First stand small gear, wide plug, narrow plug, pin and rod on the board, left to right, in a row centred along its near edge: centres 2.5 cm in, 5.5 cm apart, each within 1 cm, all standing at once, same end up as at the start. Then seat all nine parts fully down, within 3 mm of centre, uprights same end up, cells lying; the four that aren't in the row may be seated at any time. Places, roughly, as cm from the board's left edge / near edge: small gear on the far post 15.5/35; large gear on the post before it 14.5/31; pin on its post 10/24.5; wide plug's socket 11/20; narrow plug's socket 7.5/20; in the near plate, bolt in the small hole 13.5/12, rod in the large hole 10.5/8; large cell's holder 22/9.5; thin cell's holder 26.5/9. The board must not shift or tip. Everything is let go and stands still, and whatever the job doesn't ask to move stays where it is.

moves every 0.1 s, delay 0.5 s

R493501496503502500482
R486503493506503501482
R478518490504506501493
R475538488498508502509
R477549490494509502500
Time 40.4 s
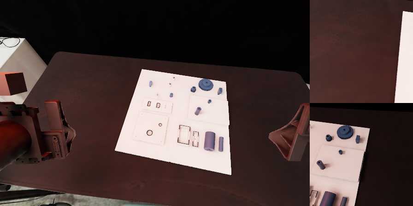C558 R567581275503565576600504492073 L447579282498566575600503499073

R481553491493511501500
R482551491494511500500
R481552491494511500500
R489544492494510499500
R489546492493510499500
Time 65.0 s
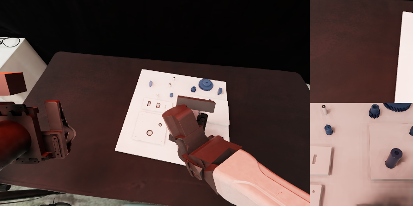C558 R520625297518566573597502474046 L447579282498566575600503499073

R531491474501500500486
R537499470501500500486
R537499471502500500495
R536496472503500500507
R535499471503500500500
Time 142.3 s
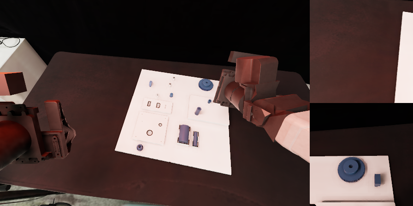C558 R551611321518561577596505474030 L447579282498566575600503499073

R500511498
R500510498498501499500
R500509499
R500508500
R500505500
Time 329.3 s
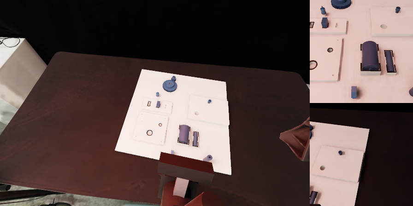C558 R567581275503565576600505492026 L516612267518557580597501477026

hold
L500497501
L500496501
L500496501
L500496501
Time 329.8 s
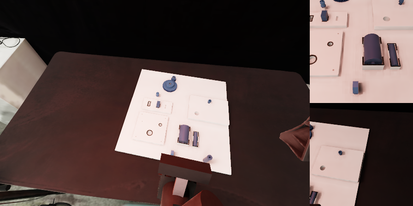C558 R567581275503565576600505492026 L515616267517558579597503477026

L500496501
L500496501
L500496501
L500496501
L500497501
L500497501
L500497501
L499497501
L499497501
L499497500
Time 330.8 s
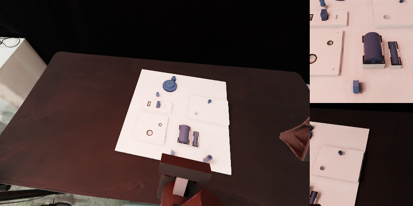C558 R567581275503565576600505492026 L515616267517558580597504477026

L500497501
L500497501
L500497501
L500497501
L500497501
L500497501
L500497501
L500497501
L500497501
L500497501
L504491514502499498500
L509485526503498496500
L511483529503498495500
L514487535503498496500
L513495536501499498500
L511501531
L507510518498501500500
L506515507498503501500
L505517502497503501500
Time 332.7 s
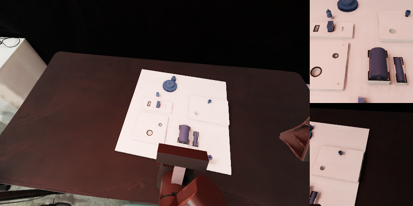C558 R567581275503565576600505492026 L515612275515554583598501482026

L503519499496503502500
L500521498496503502500
L500520497496503502500
L500521496496503503500
L501522496496503503500
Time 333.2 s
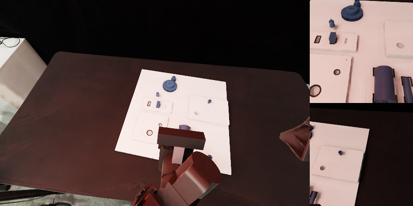C558 R567581275503565576600505492026 L516615283513554583599502484026

L501523496496503502500
L500523495496503502500
L500522495496503502500
L500518495496502502500
L501515496496502502500
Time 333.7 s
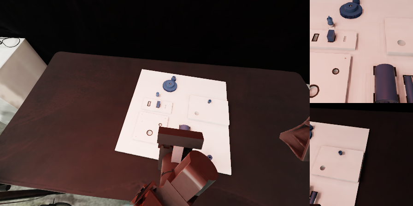C558 R567581275503565576600505492026 L516617284513554583599502483026

L501513496496502502500
L501513496496502502500
L501513496496502502500
L501513496496502502500
L501513496496502502500
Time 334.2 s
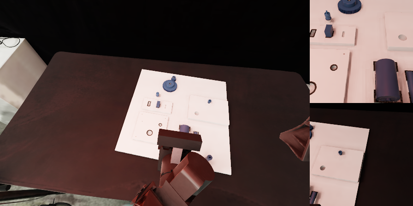C558 R567581275503565576600505492026 L515620284513555583598503482026

L501510497497502501500
L501505499
hold
hold
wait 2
L500501500500500500474
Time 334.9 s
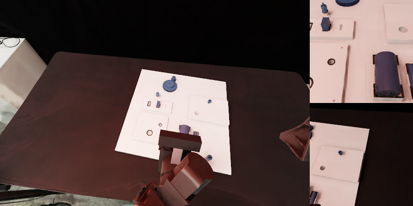C558 R567581275503565576600505492026 L516623283514557581598503481026

L500501500500500500474
L500500500500500500489
L500500499500500500494
L500500499500500500494
L500500500500500500494
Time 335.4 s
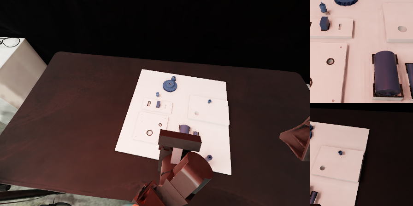C558 R567581275503565576600505492026 L516623283514558580598503480011

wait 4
L501492501502500498494
L502483502503500497494
L502476502504500495494
L503469503506500494494
L506449506507500492494
L508434508507500492494
L506424513507500493494
L506416520508500492494
L498431530505500495494
L493449538501500498494
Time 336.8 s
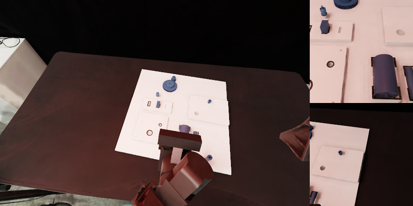C558 R567581275503565576600505492026 L516620283516556581598502480006

L495468529
L497479530
L495487530499503500494
L492485537
L490482542501502500494
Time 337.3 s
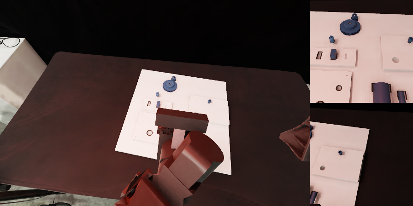C558 R567581275503565576600505492026 L513600290515555582598501482006

L491482542501503500494
L492485541501503500494
L491488541500503500494
L490489541
L491487541
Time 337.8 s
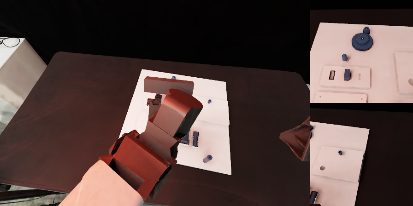C558 R567581275503565576600505492026 L508598304513558580599501483006

L491491541501503499494
L491495541500503500494
L496495528
L499508514
L502518504500502500494
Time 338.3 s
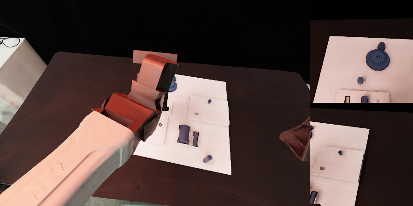C558 R567581275503565576600505492026 L501598321512560579599502483006

L503527500499502500494
L499535496495501502494
L498535496495501502494
L499528497497501502494
L499520498498501501494
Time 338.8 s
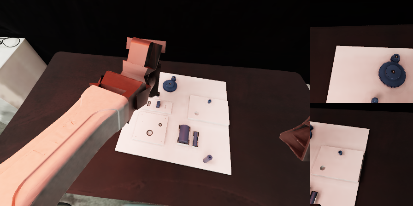C558 R567581275503565576600505492026 L498600332513560579598502482006

L499516499
L499514499499501501494
L499513499
L498513499498501501494
L498513499
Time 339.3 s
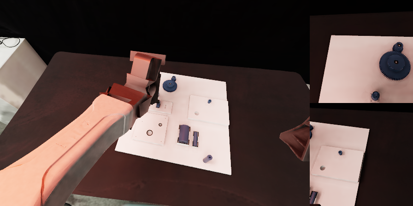C558 R567581275503565576600505492026 L497612330513564576598503480006

L498513499498501501494
L499511499
L500508499
L500505499
L500504499
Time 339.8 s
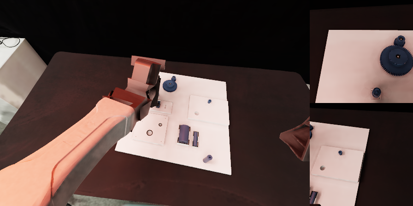C558 R567581275503565576600505492026 L497615330514565575598503479006

L500503499
L500504499
L500503499
L500503500
L500503500
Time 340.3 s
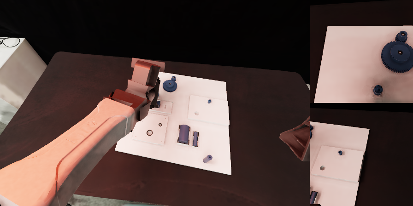C558 R567581275503565576600505492026 L497617330514566574598504478006

L500503500
L500503500
L500503500
L500503500
L500503500
L500502499
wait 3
L500503501
L500506502
L499506501
L499509499498500501494
L499509499
L499508500
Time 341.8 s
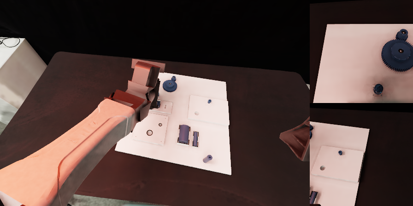C558 R567581275503565576600505492026 L497618330514566574598504478006

L499507500498500500494
L499507499
L499508499498500501494
L500500500500500500494
hold
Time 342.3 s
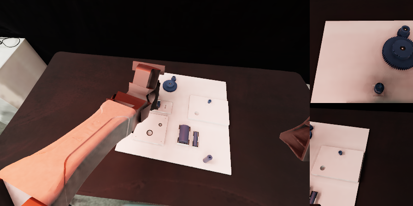C558 R567581275503565576600505492026 L497621330514567573598504478006

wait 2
L498505499499500501494
L497510498497500501494
L496510498
L495509499
L494509499498499501494
L493509499498499501494
L494510500
L495510500
L496510501499499501494
L496510502
L496511502
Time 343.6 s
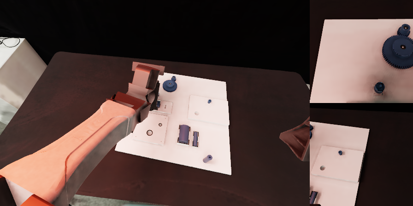C558 R567581275503565576600505492026 L497621330514567573597503478006

L497511502499499501494
L496514501
L496517499497499502494
L496519497496499503494
L495522496495499503494
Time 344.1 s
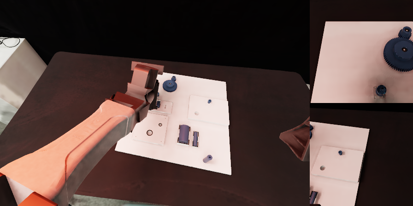C558 R567581275503565576600505492026 L497621331515566574597503478006

L495524496495499503494
L495527495494499503494
L495527495494499503494
L495527495494499503494
L495527495494499503494
L495527495494499503494
L495527495494499503494
L495527495494499503494
L495527495494499503494
L495527495494499503494
L495527495494499503495
L496519496496499502494
L497510498497500501495
L496511498497499501494
L495511498497499501494
L493511498497499502494
L493511499497498502494
L493511499497499502494
L493511500498499501494
L494512500
L493512500498498502494
L493512501498498502494
L493512501
L494516501497499501494
L494519500497499502494
L494521499496499502494
L493523499496498502494
L493526498495498503494
L492529497494498503494
L493529497494499503494
L493529497494499503494
L493529497494499503494
L493529497494499503494
L492529497494498503494
L492529497494498503494
L492529497495498503495
L493529497494499503495
L493529497494499503494
L495516498497499502494
L496502500500499501494
L498490501502500500495
L500478501504500498495
L500469502506500498494
L500461502507500497494
L505443503509499497495
L511425504510498496495
L511429505510498496494
L514430505512497495495
L517438497510497495494
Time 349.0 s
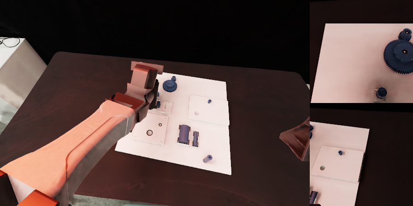C558 R567581275503565576600505492026 L497621332515565575597503478006

L512464495506498497495
L506481498503499498494
L499493500502499499494
L499500499501499500495
L498503498500499500495
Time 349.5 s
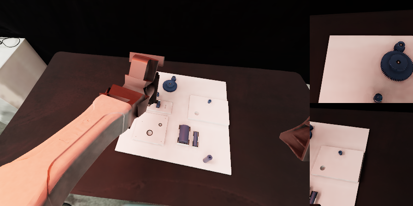C558 R567581275503565576600505492026 L498611331515563576598503478006

L497506498499499500495
L497507500499499500494
L497508500499499501495
L496509500
L496510500498500501495
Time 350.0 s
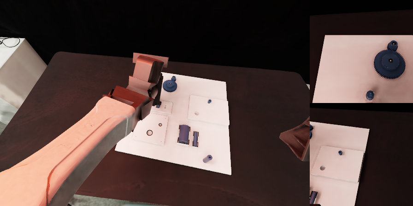C558 R567581275503565576600505492026 L499612330516564576597503478006

L496509500
L496509500
L497507500499500501495
L498505499
L499502500
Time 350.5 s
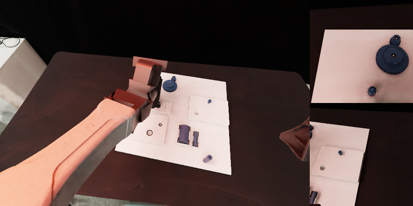C558 R567581275503565576600505492026 L499615329515565575597503478006

hold
hold
hold
L499502502
L499505503
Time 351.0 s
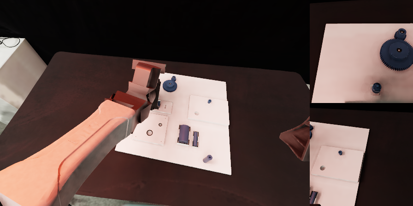C558 R567581275503565576600505492026 L497618329514566574597504478006

L499504503
L500504502
L500503502500500500495
L500505501
L500507500498500500495
L500507500
L500507500
L500500500500500500494
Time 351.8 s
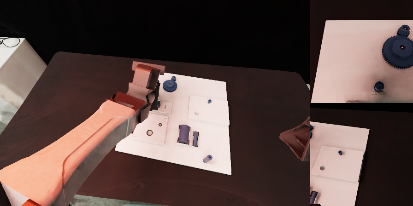C558 R567581275503565576600505492026 L497620330514566574597504478006

hold
hold
hold
L499504499
L498508498498500501495
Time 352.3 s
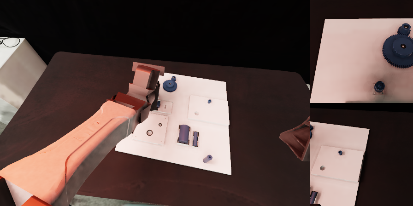C558 R567581275503565576600505492026 L497621330514567573597504478006

L497508498
L496508498
L495507499
L494507499498499501494
L495508500
L495508501
L496508502499499501495
L496508503
L496508504500498500494
L497508505
L496512503
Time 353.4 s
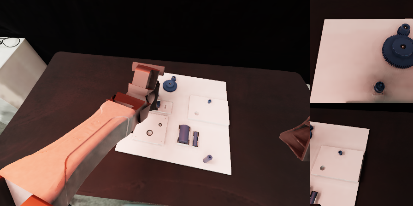C558 R567581275503565576600505492026 L497621330514567573597503478006

L497515501498499501494
L497517500497499501495
L497520497496499502495
L496522497495499502494
L496525496495499503495
L496525496495499503495
L496525496495499503495
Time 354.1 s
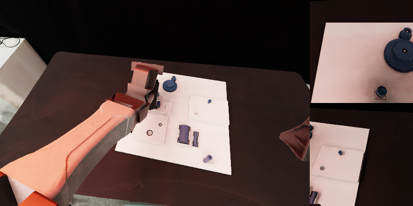C558 R567581275503565576600505492026 L497621332515565574598503478006

L496525496494499503495
L496522495495499502494
L497515495496499502494
L497516495496499502494
L497515495496499502494
L497515495496499502494
L497516495496499502494
L499504498499500501494
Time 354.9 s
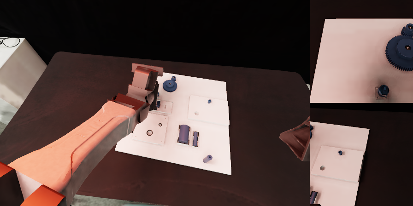C558 R567581275503565576600505492026 L496624332514566574598503478006

L500492501501500499494
L500492500501500499518
L500492500501500500518
L500483503504500499516
L501474506506500498500
L502465506508500497500
L502456507510499496500
L501442506510499496500
L499428504509499496500
L500422505510499496500
L503424512513499495500
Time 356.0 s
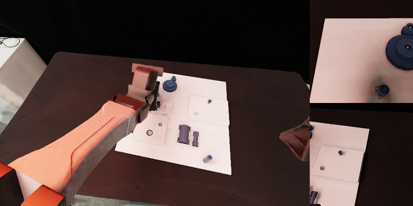C558 R567581275503565576600505492026 L496624332514566574598504478023

L495426503513497495500
L485431489510496495500
L477432479509495496500
L479443482508495497500
L479451480507495497500
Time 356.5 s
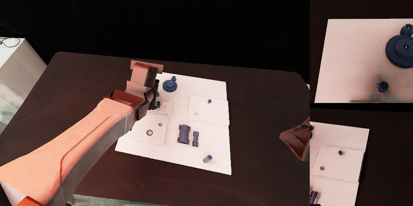C558 R567581275503565576600505492026 L496617331514566574598504478023

L476458475505494498500
L471459469505494498500
L477458478506494497500
R498504506 L477455478507495497500
R496508512501498500500 L477456474507495497500
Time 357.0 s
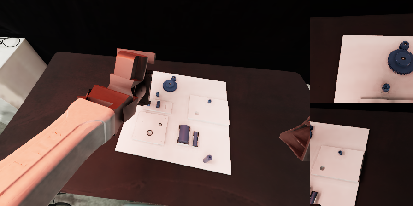C558 R567581275503565576600505492026 L490603326513562577598503481023

R494513516 L472458468505495498500
R494514510 L480461477506496498500
R492521514498497499500 L480460478507496498500
R490524522500496498500 L479463474506496498500
R488530527500495498500 L473463468505496498500
